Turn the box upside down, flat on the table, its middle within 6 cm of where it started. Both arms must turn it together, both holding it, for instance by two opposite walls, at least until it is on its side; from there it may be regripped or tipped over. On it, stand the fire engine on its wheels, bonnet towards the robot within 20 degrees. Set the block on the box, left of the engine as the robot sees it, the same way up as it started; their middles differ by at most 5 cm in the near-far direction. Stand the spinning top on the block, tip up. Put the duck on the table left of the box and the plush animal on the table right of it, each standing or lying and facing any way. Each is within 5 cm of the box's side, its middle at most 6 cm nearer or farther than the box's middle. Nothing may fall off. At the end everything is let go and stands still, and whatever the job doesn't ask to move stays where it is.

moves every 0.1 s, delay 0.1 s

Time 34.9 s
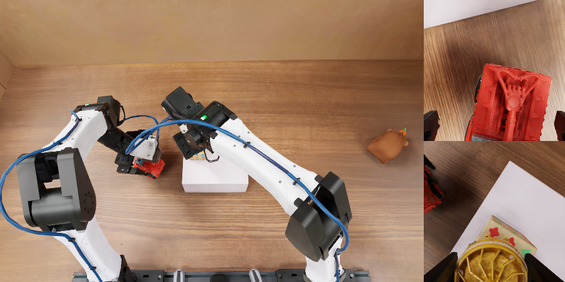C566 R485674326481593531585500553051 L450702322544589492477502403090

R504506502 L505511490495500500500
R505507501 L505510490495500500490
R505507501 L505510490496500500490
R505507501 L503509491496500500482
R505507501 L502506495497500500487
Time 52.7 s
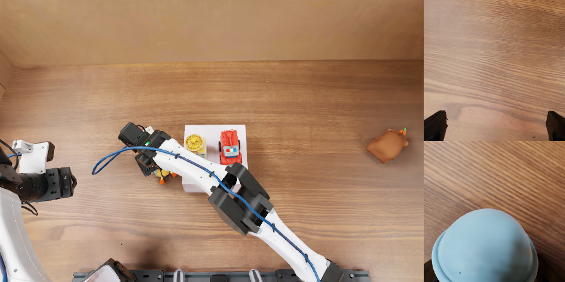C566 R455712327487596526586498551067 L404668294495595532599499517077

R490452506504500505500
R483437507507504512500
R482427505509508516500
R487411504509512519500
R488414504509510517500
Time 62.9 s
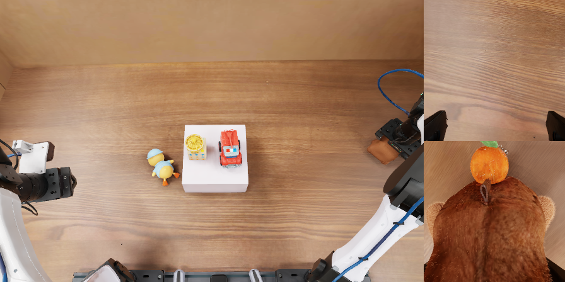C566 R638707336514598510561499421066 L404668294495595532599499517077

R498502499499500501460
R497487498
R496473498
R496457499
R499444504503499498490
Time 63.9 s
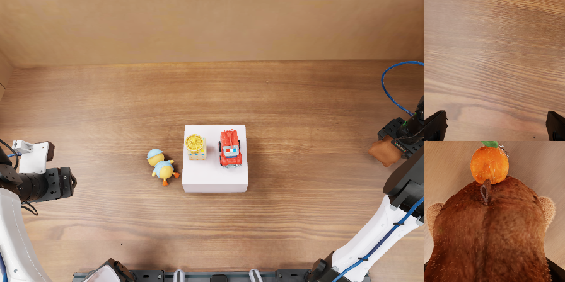C566 R635701332509600502561497421066 L404668294495595532599499517077

R505466512508500495490
R505470510507500495490
R503480506505500497490
R501493502
R500502500
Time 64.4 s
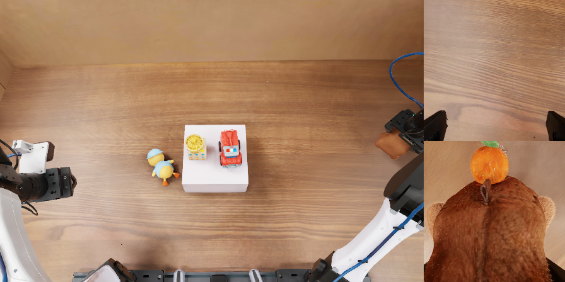C566 R636692334513599510561500421066 L404668294495595532599499517077

R499504500
R500504500
R500504500
R500504500
R500504500
R500504500
R500504500
R500504500
R500504499
R500504499
R499504499
R499504500
R499504499
R500503499
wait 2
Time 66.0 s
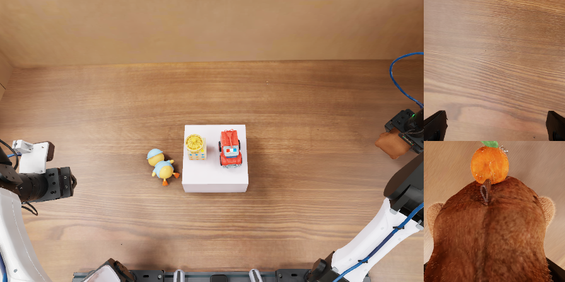C566 R636692334513599510561500421066 L404668294495595532599499517077

hold
R487501498
R475501496499499500490
R461500493
R455490495502497498490
R456481497504498496490
R458480495504499496490
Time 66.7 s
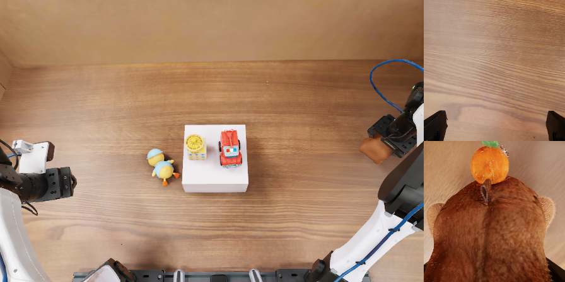C566 R622696333510599507563499423066 L404668294495595532599499517077

R458485493503500497490
R459489491502500497490
R459490491502500497490
R460490491502500496490
R461490492502500496490
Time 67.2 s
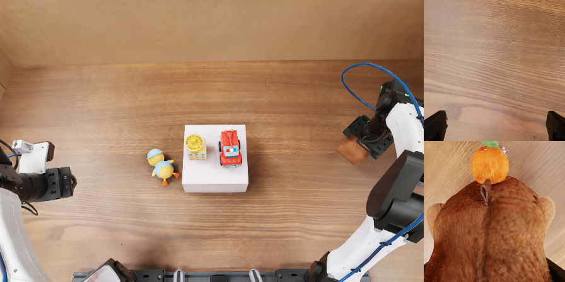C566 R603695331509599508566500425066 L404668294495595532599499517077

R461491492502500496490
R461492492503501496490
R461493491503501497490
R461493491503501497490
R461494491503501497490
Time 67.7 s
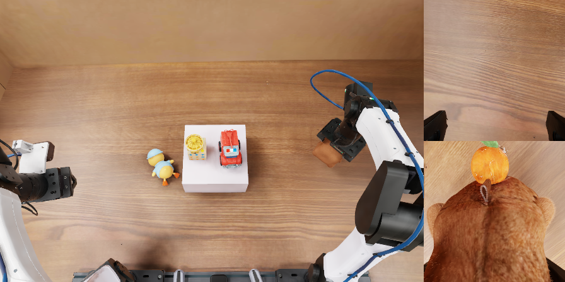C566 R585695329509599508568500427066 L404668294495595532599499517077

R462495492503501496490
R462496492503501496490
R463497492503501497490
R464497491503501497490
R464499491503501497490
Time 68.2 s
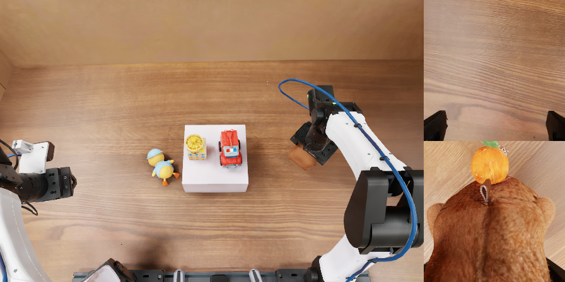C566 R567696327509599508570499429066 L404668294495595532599499517077

R463500492503501497490
R464502492503502497490
R467509493503502497490
R469516492503502497490
R475520491501501497490
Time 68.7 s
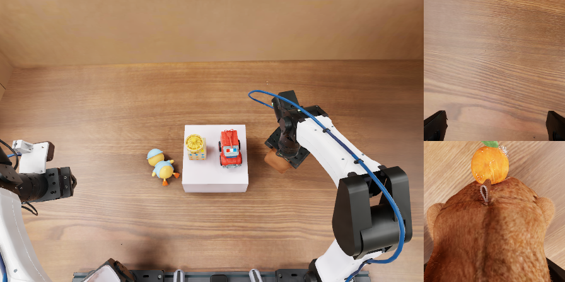C566 R549698326509599512572502430066 L404668294495595532599499517077

R488524490499502496490
R499526492499502496490
R505522493499502496490
R506517493499501496490
R506510494500500496490
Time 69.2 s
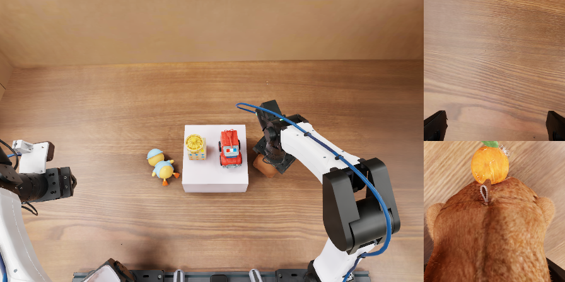C566 R545706325509599511571501429066 L404668294495595532599499517077

R505506495500500496490
R505505495500500496490
R505505495500500496490
R505505495500499496490
R505505494500499496490
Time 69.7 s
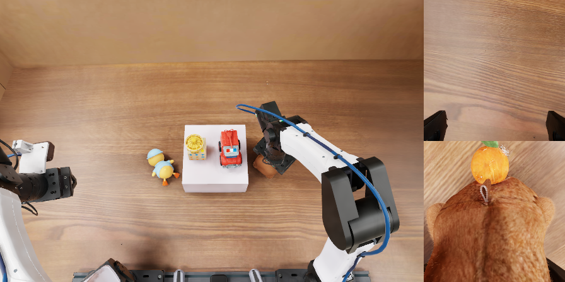C566 R545706325510599512570502429066 L404668294495595532599499517077

R505504494499499497529
R505503495499500497529
R503491494499500498523
R498475497
R495464500
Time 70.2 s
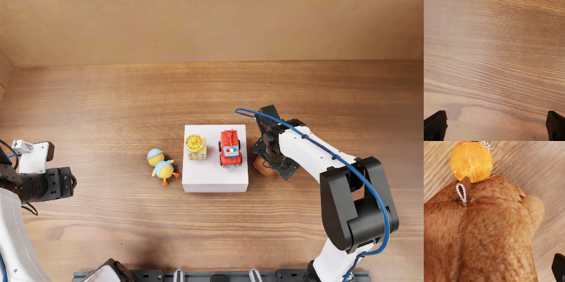C566 R547708321514599507571494429093 L404668294495595532599499517077

R490453508506500503500
R490442513509500504500
R493437512508500504500
R505432512508501504500
R516429513509501504500
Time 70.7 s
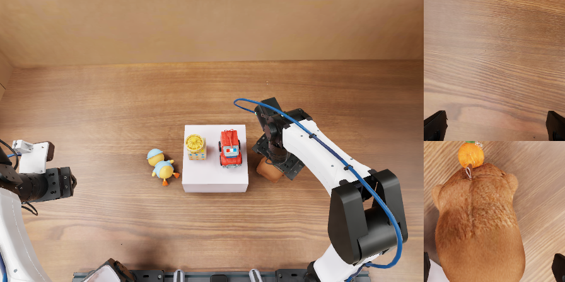C566 R546692319515599505571492430093 L404668294495595532599499517077

R514447513508500504500
R508465513508499504500
R501481509505498503500
R500485507504499503500
R499485507505499503500
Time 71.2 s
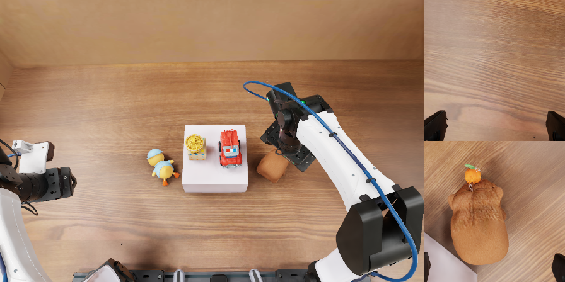C566 R550682320514599508571495429093 L404668294495595532599499517077

R499485508505499503500
R499487506504499503500
R499489504503500502500
R498494501
R498498500
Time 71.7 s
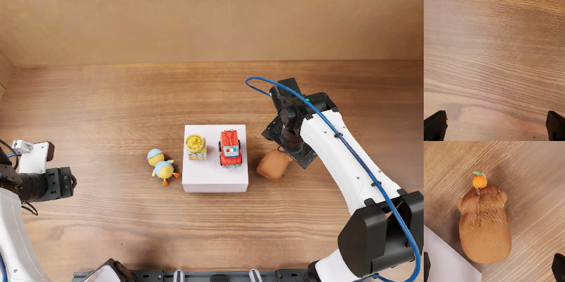C566 R550678322513598512571499430093 L404668294495595532599499517077

hold
hold
hold
hold
hold
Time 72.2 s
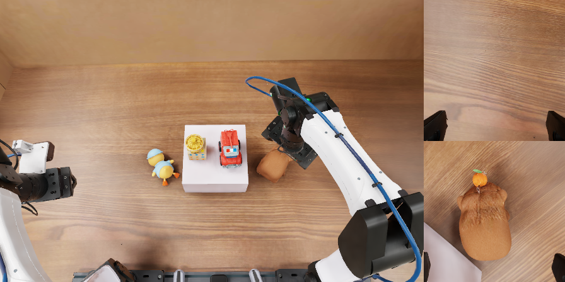C566 R550678321512599511571499430093 L404668294495595532599499517077

hold
hold
hold
hold
hold
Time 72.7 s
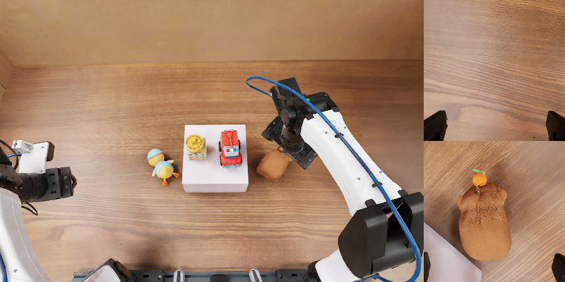C566 R550678321512599511571499430093 L404668294495595532599499517077

hold
hold
hold
hold
hold
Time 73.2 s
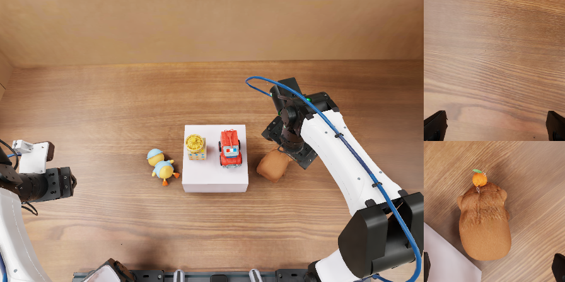C566 R550678321512599511571499430093 L404668294495595532599499517077

done
